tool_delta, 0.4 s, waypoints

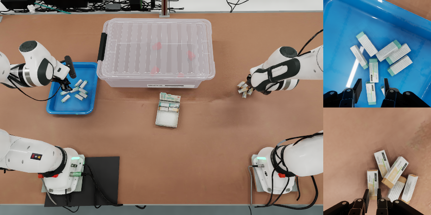R 522 1018 496, 1 100 2, -83 0 56, 18. L -532 976 489, 1 100 -1, 39 -1 -92, 42. Camera 1040, -1 94 35, 100 1 0

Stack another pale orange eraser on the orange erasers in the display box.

R552522437500502510482 L500500500500500500500
